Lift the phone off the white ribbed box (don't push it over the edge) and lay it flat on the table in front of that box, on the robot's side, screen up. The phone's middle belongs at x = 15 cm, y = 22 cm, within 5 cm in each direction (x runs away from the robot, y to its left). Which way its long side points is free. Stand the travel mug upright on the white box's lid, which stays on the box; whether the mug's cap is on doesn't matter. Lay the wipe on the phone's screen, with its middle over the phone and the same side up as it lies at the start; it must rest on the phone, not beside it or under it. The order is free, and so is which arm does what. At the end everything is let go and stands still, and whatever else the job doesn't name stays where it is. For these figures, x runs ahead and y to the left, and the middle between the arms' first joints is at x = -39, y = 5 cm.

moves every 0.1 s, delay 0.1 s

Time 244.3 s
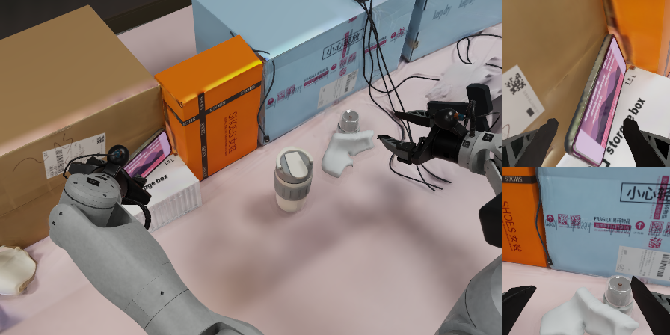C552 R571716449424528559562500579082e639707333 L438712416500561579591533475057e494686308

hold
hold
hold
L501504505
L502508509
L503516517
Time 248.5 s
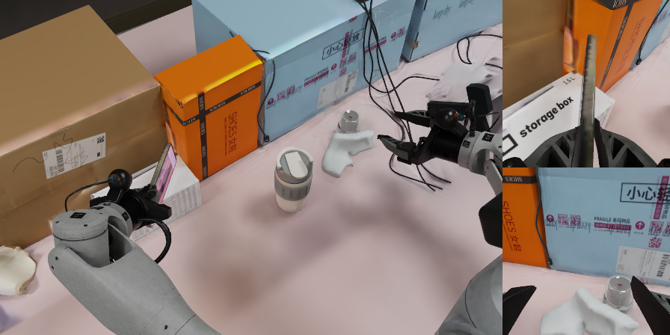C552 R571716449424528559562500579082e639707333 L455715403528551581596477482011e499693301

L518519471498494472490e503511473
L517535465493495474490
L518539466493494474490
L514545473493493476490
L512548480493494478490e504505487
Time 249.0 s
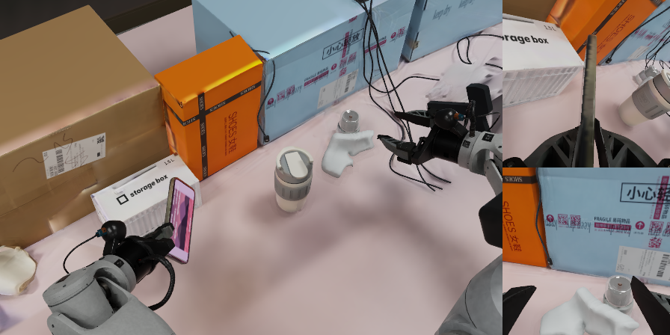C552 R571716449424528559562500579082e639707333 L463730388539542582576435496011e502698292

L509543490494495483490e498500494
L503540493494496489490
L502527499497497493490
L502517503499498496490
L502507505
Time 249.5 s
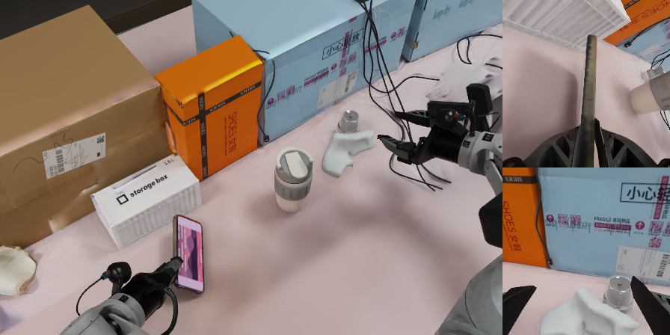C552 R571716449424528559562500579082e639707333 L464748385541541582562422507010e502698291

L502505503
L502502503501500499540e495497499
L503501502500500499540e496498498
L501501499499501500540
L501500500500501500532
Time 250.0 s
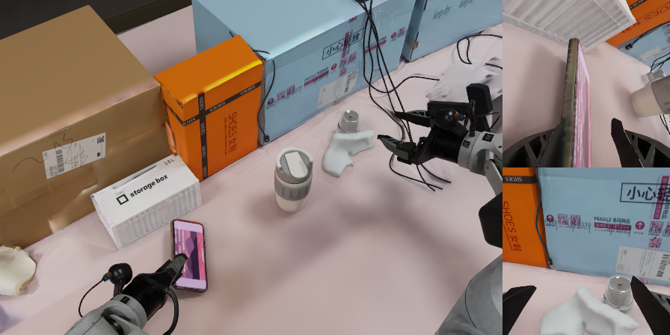C552 R571716449424528559562500579082e639707333 L465749385542540582561421507052e500697292

L501500501500501500518
L501499501500500500508
hold
hold
hold
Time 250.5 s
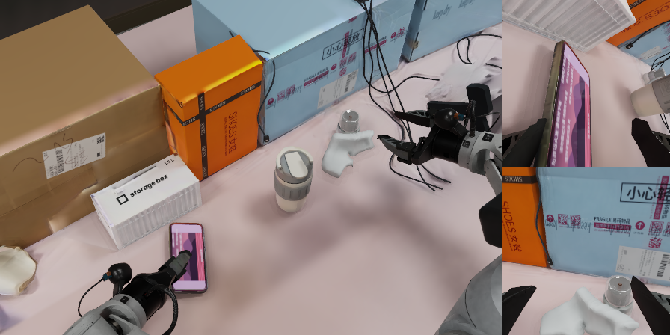C552 R571716449424528559562500579082e639707333 L464749385542540582561421507070e500697292

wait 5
L498500498
L496500496
L491498490501501501500
L487494487501501503500
L489488484503503507500
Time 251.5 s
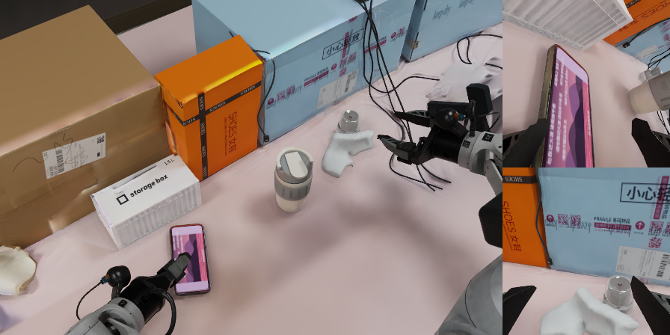C552 R571716449424528559562500579082e639707333 L463748383542539582562422505070e500697289

L494483483505505510500
L508483489508507515512e504505471
L520482497510508518512e509508470
L537493508509510518507
L544498518510509518500
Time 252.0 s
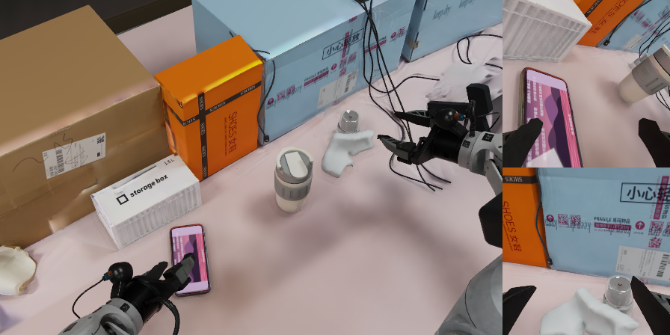C552 R571716449424528559562500579082e639707333 L469738381543537583580442485081e503699281

L554502529511509516500
L557504533511509515500
L558505536511509515500
L557504536511509516500
L553507535511509515500
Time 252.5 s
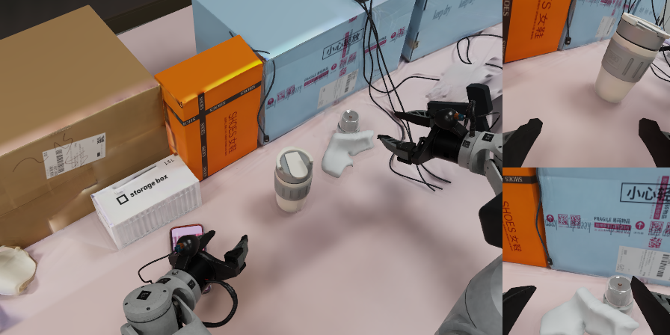C552 R571716449424528559562500579082e639707333 L495740398545533583589473463081e514705283

L548509534511508515500
L537512529508506512500
L529512525507506510500
L516511518504504507500
L508509512502502504500
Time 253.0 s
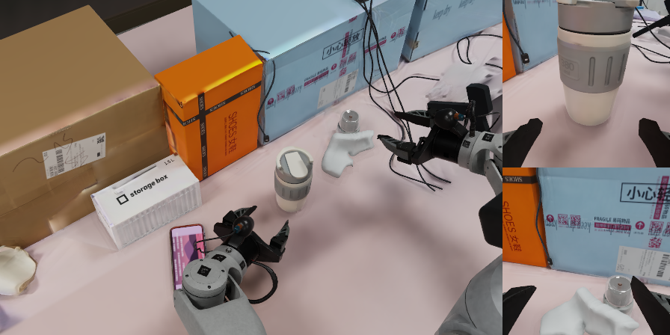C552 R571716449424528559562500579082e639707333 L513745412548531582587498451081e519706290

L502504506
L500502502
hold
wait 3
L504503506
L508505512
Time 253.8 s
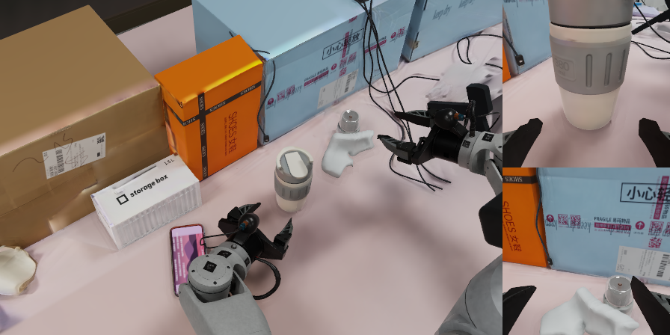C552 R571716449424528559562500579082e639707333 L513747414547531583587500451081e520706294

L517505523
L521505530
L522502532
L519500531
L514499524
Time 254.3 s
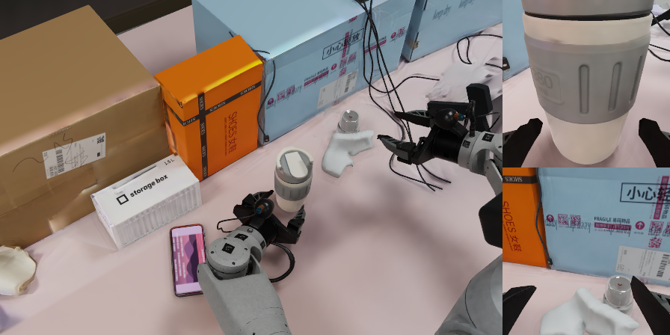C552 R571716449424528559562500579082e639707333 L522750427547531583587500451081e522704303

L510498517
L504499508500500500460
L502499503501500500460
L500500501500500500460
L500500501500500500460
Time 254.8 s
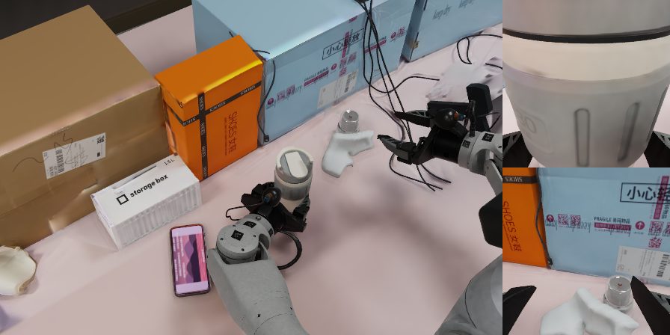C552 R571716449424528559562500579082e639707333 L525749431547531583587500450072e522702308

L500500500500500500460
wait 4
L499495499
L497490499
L488481497501499501490
L480475495501498501490
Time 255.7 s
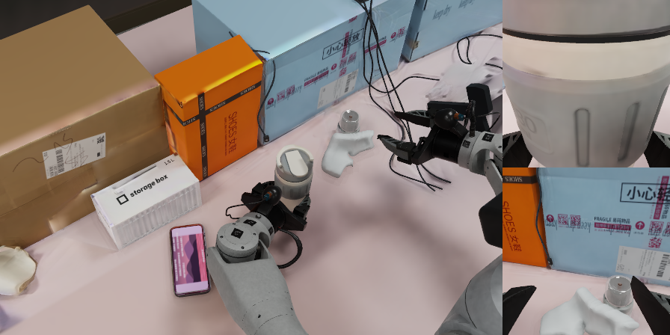C552 R571716449424528559562500579082e639707333 L523746431547532582587500451072e522703306

L467469492501495500490
L459466490501493500490
L449466487501491501490
L445468485500491501490
L441471485500489501490
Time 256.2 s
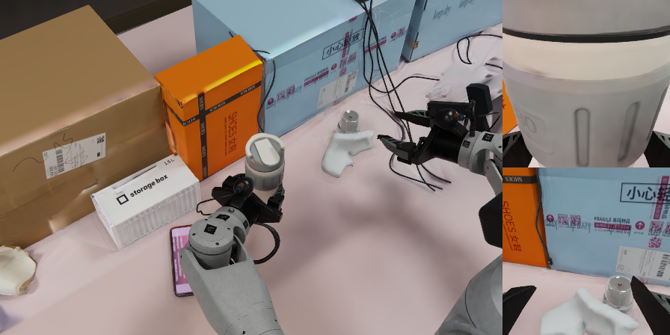C552 R571716449424528559562500579082e639707333 L503731425537533587592499462072e518704299

L440471487501488501490
L439476491501485501490
L437480494501482501490
L437485498501478501490
L435489501502475501490
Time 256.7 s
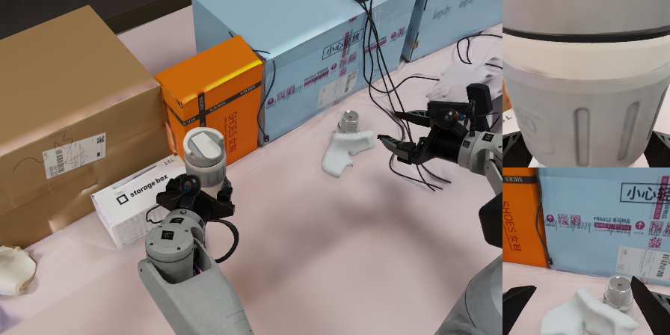C552 R571716449424528559562500579082e639707333 L471722420508534594600500492071e515703297

L441494505502477500460
L445497507502478499460
L455500509502482500460e507495524
L465503510502486500490e504494523
L479505510502492499490
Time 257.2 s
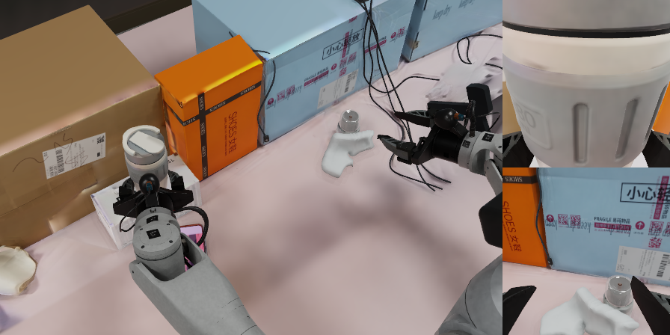C552 R571716449424528559562500579082e639707333 L445724422473532591596501528071e517702303

L488504508502496500490
L494502505
L497501503
L498498502501500500514
L499498501500500500512
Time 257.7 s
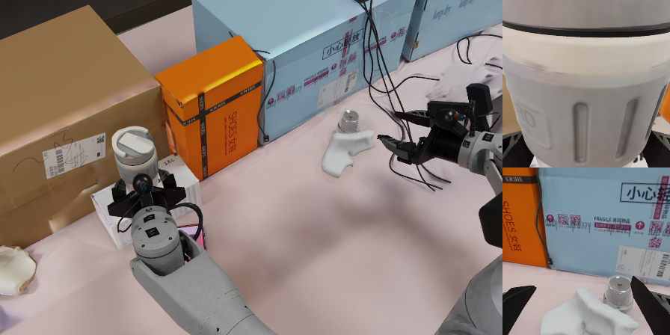C552 R571716449424528559562500579082e639707333 L442726424470531590595500531071e516701307

L499498500500500500511
L499498500
hold
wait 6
R499502500499501499500 L502499495
R499504500 L503499490
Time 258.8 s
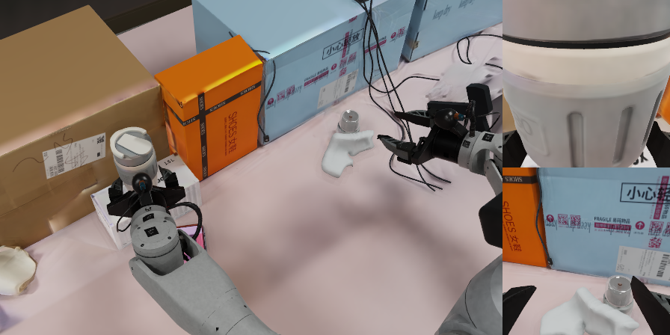C552 R571717449425528560562500578082e639707333 L442725424470531591595500531081e517701305

R497507500497502498500 L506501478
R497511500496503496500 L508501469
R494513500495504495500 L506499456
R494516500494505495500 L504498447498500500500
R493516500494505495500 L498496438497499499500
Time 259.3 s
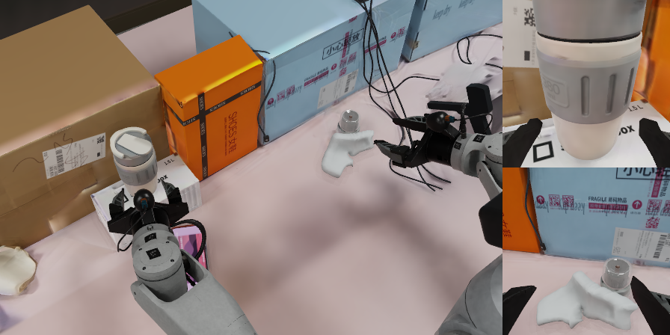C552 R570723450432539562567501574082e637708333 L445722407471531591595500531081e522706293

R493516500494505494500 L494494436496499499500
R493516500494505494500 L489492433496499500500
R493516500494505494500 L488491433496500500500
R493516500494505494500 L489493440496499499500
R492517500494505495500 L490494448496499499500
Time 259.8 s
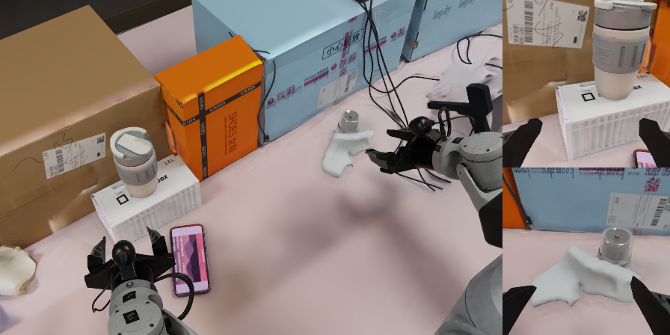C552 R568733450444553563575500567082e632709334 L441717376471536589595500531081e524708274

R493515500495504496500 L494497463497500500500
R494513500495503496500 L495499474
R496509500497503497500 L499501488
R496505500498502498500 L499501495
R498503499
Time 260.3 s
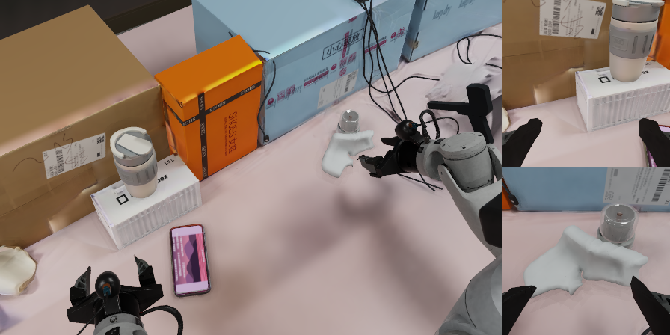C552 R566739450451561562578500562082e628710336 L439715365471538588595501531081e524707266

hold
hold
hold
R498505503500500500464
R496509506500500500464
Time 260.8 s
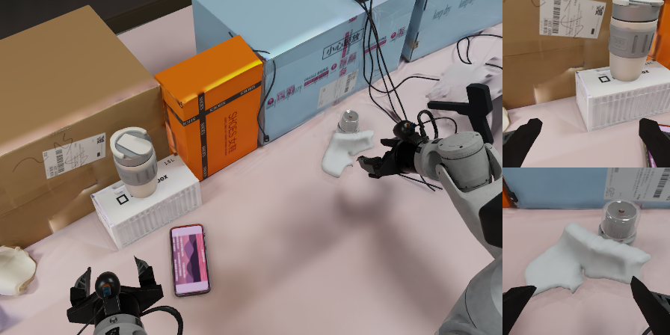C552 R565739450451562562579500562070e627710337 L439716365471538588595501531081e524706266

R492518511500500500476
R489525516500500500494
R487528517
R486526518
R486521517
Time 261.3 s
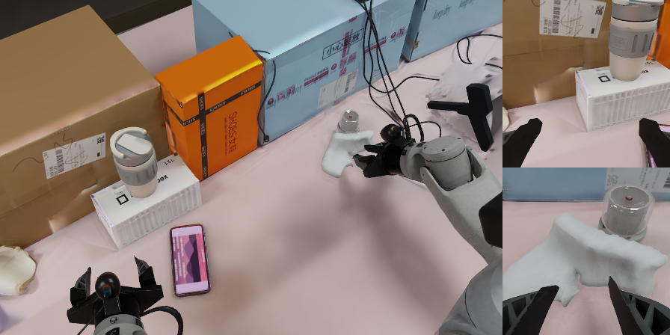C552 R560750458452562562579499562047e623710342 L439716365471538588595501531081e524706266

R487517515
R491511511
R494507507
R497503504500500500460
R499501502500500500460
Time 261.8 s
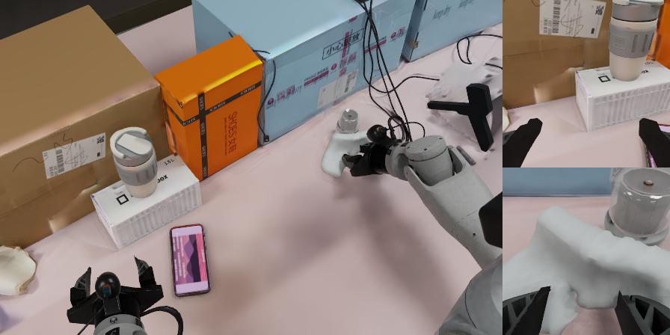C552 R556756463451562562579500562033e619710348 L439716365471538588595501531081e524706266

R500500501500500500467
R500500500500500500480
R500500500500500500480
R500500500500500500480
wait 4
R502496497
R504492494
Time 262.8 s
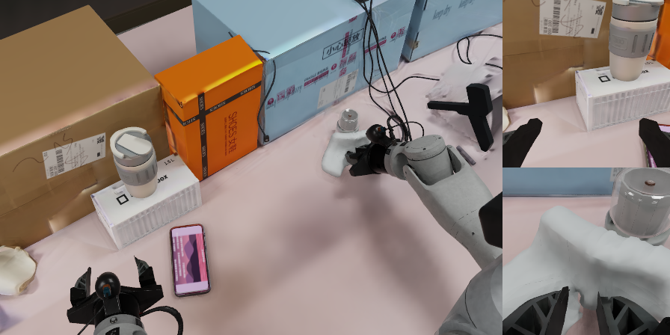C552 R556755462452562562579500562020e619710347 L439716365471538588595501531081e524706266

R502483486
R499476480500499500490
R482474471501493501490
R470476464500489500490
R458484456499484499490
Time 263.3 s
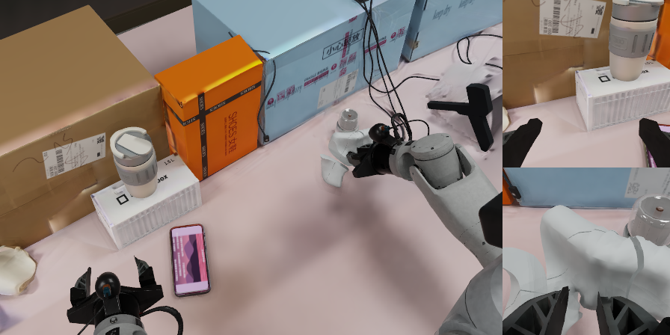C552 R551745451447562557574500568020e622710343 L439716365471538588595501531081e524706266

R451488453500480499490
R449493450499479499490
R449492450499479499490
R449491451500479499490
R449491452500479499490
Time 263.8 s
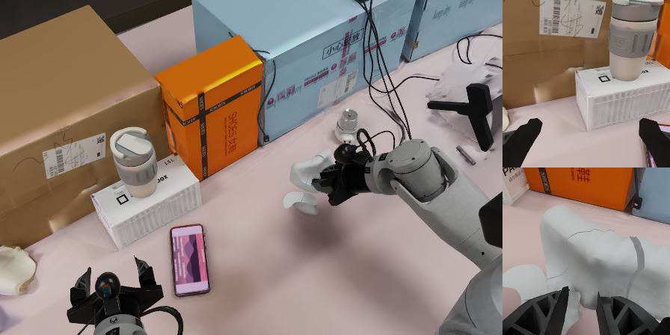C552 R526740425431564534544500590020e623710345 L439716365471538588595501531081e524706266

R449493451500481499490e485500510
R449494451500482500490e480500508
R447496448499483501490
R449498450500485501490
R449500447500486502490
